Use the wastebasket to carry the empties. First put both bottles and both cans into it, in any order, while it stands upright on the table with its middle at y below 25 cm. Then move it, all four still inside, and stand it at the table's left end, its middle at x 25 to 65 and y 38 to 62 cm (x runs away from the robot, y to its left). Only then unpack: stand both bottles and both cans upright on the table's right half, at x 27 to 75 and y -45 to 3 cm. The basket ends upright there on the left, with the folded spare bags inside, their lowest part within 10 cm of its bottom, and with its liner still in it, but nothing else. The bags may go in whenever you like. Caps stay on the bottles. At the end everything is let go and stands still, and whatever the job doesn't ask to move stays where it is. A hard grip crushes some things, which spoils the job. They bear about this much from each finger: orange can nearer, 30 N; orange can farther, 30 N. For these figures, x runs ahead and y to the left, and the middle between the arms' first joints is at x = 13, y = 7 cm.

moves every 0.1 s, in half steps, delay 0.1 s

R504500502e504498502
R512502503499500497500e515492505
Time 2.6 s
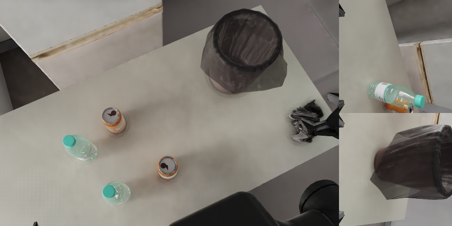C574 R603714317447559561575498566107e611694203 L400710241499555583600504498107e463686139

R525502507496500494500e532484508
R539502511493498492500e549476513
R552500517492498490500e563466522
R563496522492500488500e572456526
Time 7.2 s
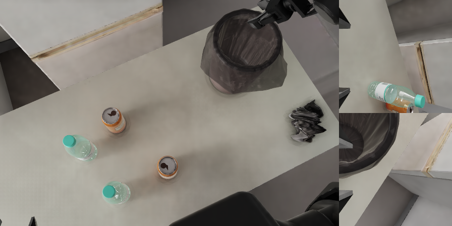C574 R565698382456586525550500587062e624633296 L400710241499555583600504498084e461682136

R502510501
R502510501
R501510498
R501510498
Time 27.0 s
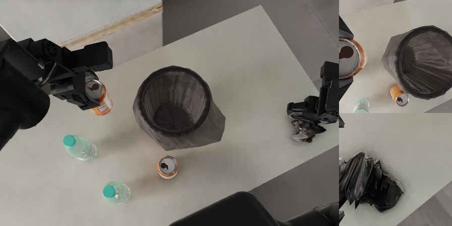C574 R612743315500600500597500475106e649639258 L456671313531595502511498401058e410616233

L500470504
L500496500
hold
hold
L500496500
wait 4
L515498505e507498510
L555496514501506503500e523494532
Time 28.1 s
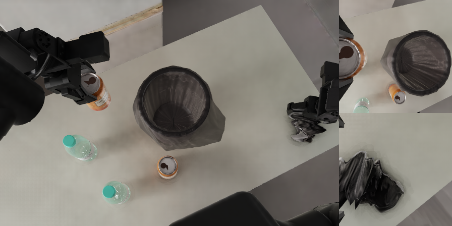C574 R612743315500600500597500475106e649639258 L456664314531595503511500401058e412612234

L610494523503514503500e547490561
L659498521502522501500e569490581
L687502509500526500500e585496589
L694506493500526500500e593502586
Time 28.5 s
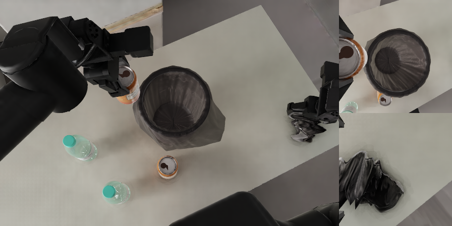C574 R612743315500600500597500475106e649639258 L485664318529596500499501400058e423611246

L683506479499524497500e590506573
L648506472497520497500e578508555
L593504478499512497500e551506534
L539502491e520504513
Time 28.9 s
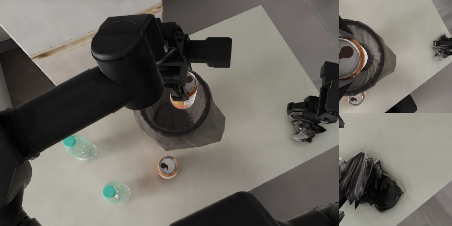C574 R612743315500600500597500475106e649639258 L513665314530595496486500401058e437611258

L510502498
L500502500
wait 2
L500512500
L500524500
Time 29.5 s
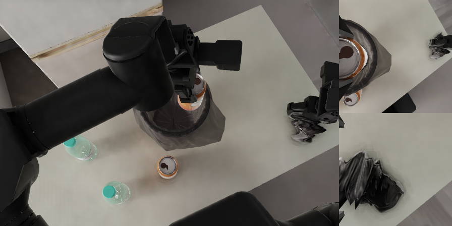C574 R612743315500600500597500475106e649639258 L515665313531595496485500401058e439612259

L498532499
L497534501
L497534501
L498522499
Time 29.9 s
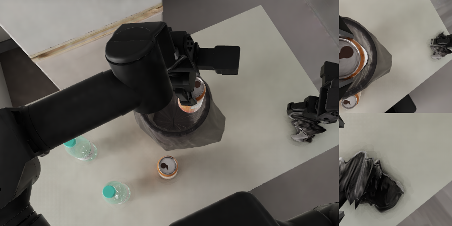C574 R612743315500600500597500475106e649639258 L516670313531595496485500401058e438615260

L498522499
L497526501
L496534500
L497534501
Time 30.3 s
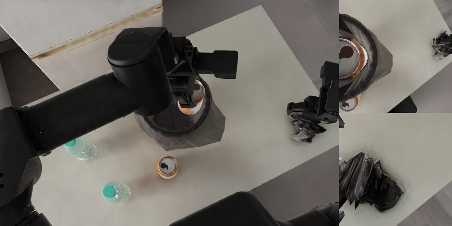C574 R612743315500600500597500475106e649639258 L516675313531595496485500401058e438617260

L498532499
L498532499
L498532499
L498530499
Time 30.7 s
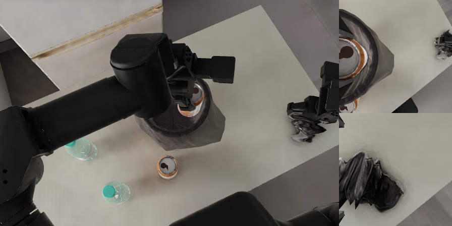C574 R612743315500600500597500475106e649639258 L516681313531595496485500401058e437620261

L498530499
L497532501
L497534501
L498534499
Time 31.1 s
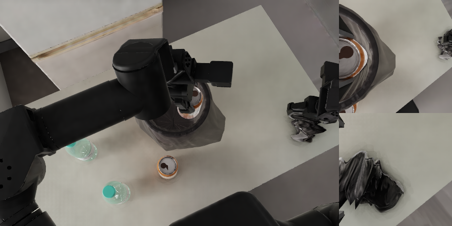C574 R612743315500600500597500475106e649639258 L516687313531595496485500401058e437623262

L498532499
L498532499
L498534499
L498532499
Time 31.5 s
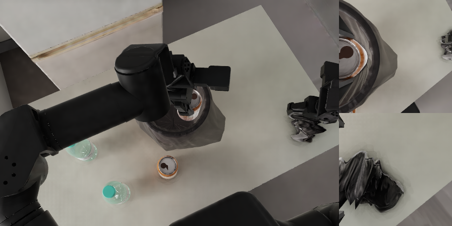C574 R612743315500600500597500475106e649639258 L516693313531595496485500401058e437627262

L498532499
L498532499
L498534499
L498534499e501530503
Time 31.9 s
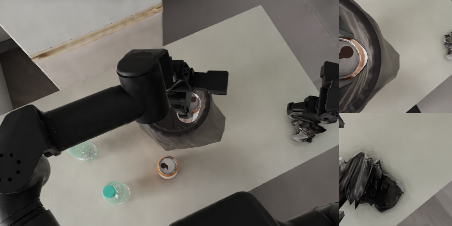C574 R612743315500600500597500475106e649639258 L515698313531595496485500401058e437630263

L498534499e501530503
L502532496
L500530500
L498532499
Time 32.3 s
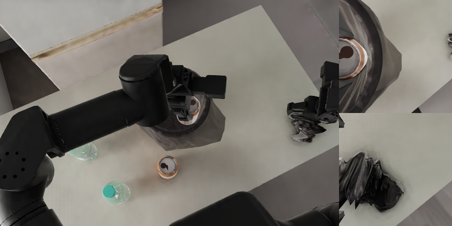C574 R612743315500600500597500475106e649639258 L515705313531595496485500401058e437635263

L498532499
L498532499
L500532500
L500534500
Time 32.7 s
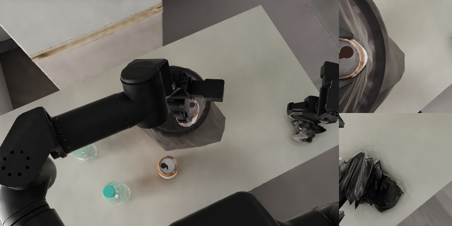C574 R612743315500600500597500475106e649639258 L515710313531595496485500401058e437638263

L500534500
L498534499
L498532499
L498530499
